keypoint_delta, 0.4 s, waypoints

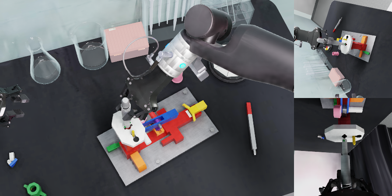R -43 828 372, -61 70 -37, 52 0 -85, 20. L -254 771 355, 63 66 40, -42 73 -55, 28. Camera 1089, 0 90 44, 100 0 0

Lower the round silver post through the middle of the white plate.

R506501491503500505478500536 L500500500502497502498503498
